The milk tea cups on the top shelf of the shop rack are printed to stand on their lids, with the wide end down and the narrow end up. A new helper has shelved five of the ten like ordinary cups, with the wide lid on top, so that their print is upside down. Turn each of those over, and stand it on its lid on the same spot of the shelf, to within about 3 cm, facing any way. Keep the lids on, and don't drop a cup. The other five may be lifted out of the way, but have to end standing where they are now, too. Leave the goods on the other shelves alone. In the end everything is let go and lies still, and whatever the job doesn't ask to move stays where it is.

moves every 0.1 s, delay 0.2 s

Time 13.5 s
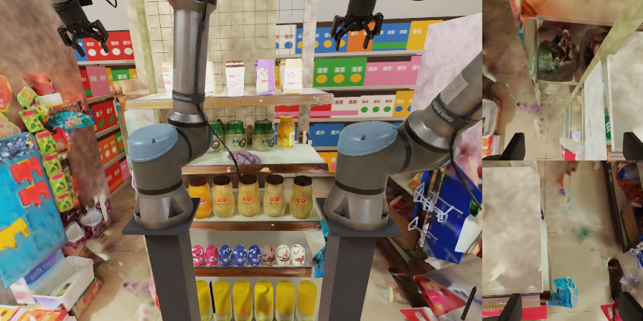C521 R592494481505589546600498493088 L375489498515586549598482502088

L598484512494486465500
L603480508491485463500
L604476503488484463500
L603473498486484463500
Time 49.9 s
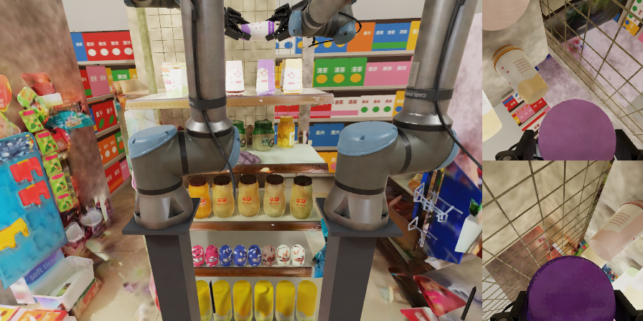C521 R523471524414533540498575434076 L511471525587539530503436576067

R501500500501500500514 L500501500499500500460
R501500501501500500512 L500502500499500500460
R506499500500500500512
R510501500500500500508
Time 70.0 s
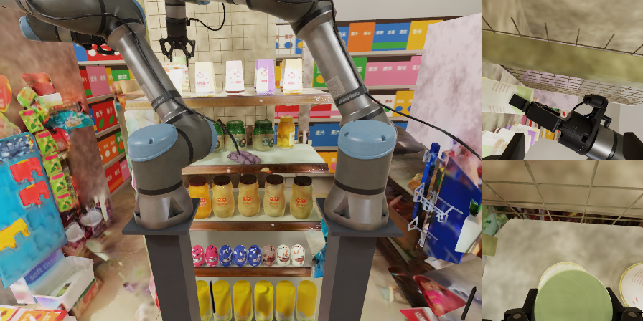C521 R434502531492595531600505508061 L389470523593505535499402517087

R500511500 L495502501
R500506500 L495502501
R500502500 L496502501
R500500500500500500527 L497502501
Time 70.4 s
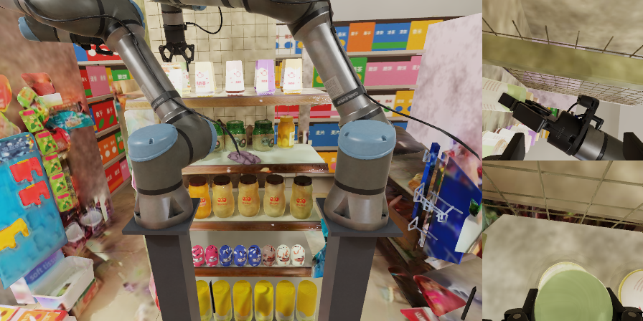C521 R434507531496594534599500511061 L387470523593505535499402517087

R500500500500500500527 L496502501
R501498500500500500527 L496502500
R500498500500500500521 L496502500
R500492500500500500508 L497499500
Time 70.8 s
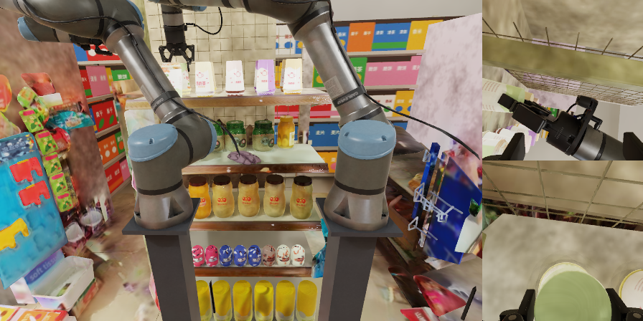C521 R434507531496594534599500511073 L387470523593505535499402517087

R500486500 L497496501
R500484500 L498493501
R500485500 L498493501
R500485500 L498493500
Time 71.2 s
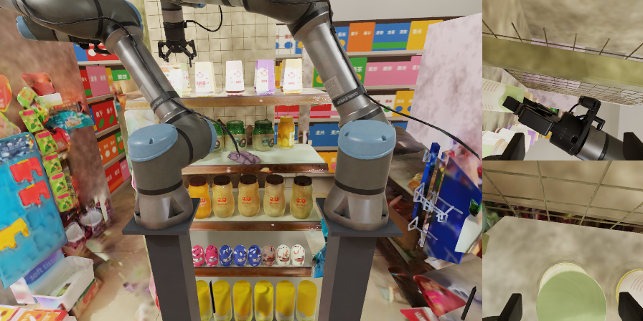C521 R434503531496594534599500511087 L386468523593505535499402517087

R500484500 L497493501
R500484500 L497493501
R500484500 L497493501
R500490500 L498497500
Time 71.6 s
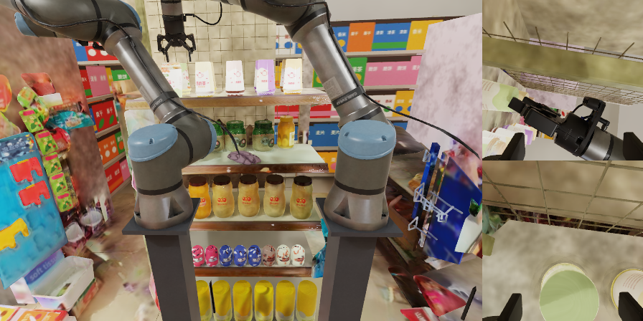C521 R434497531496594534599500511087 L386465523593505535499402517087

R500496500
L499502500
hold
hold
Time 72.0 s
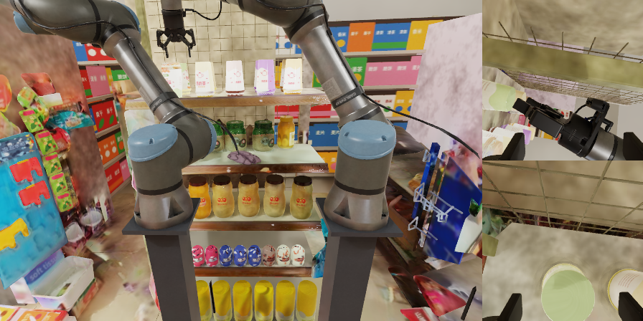C521 R434494531496594534599500511087 L386464523593505535499402518087

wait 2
R498500490501501500500
R494499467503505500500
R493498439505508500500
R496497422507510500500
R501499425508509501500
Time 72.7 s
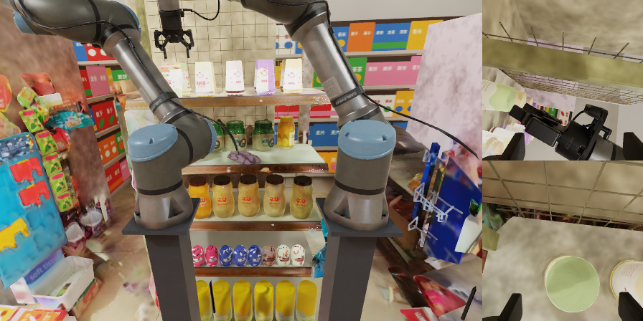C521 R433495521499593537600499506087 L386464523593505535499402517087

R503499446506507501500
R503499475503504501500
R502499494
hold
